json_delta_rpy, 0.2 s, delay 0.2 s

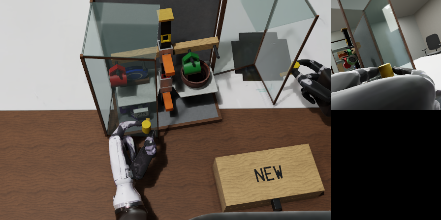R 584 -217 137, 45 80 39, 88 -33 -35, 19, tips -27 92 162, -28 138 170, -36 102 114, -47 103 106, -63 105 95. L 443 94 123, 70 -68 21, 65 73 18, 18, tips 15 109 153, 13 154 151, 27 113 100, 43 111 100, 65 111 101. Camera 97 54 858, 46 0 -89, 1 -100 0

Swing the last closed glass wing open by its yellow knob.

{"right": {"position": {"x": 28.9, "y": -5.0, "z": 1.4}, "rotation": {"roll": 2.2, "pitch": 2.0, "yaw": 1.8}, "grip": 0.09, "index": {"index_x": -0.1, "index_y": 0.9, "index_z": 0.2}}, "left": {"position": {"x": -12.2, "y": 27.2, "z": 0.5}, "rotation": {"roll": -0.2, "pitch": 1.2, "yaw": -3.8}, "grip": 0.10}}
